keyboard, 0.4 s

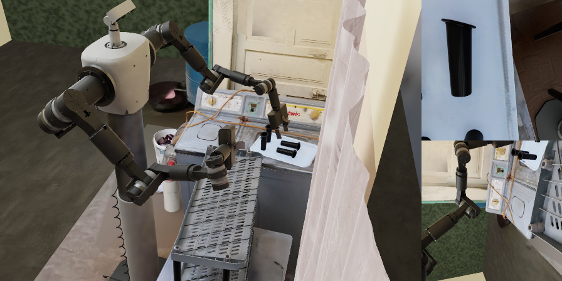R 87 932 1363, 27 34 90, 1 94 -35, 80. L 382 1279 1941, 28 94 -18, -54 0 -84, 79. Camera 1715, 0 56 83, 100 0 0

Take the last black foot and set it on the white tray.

esc
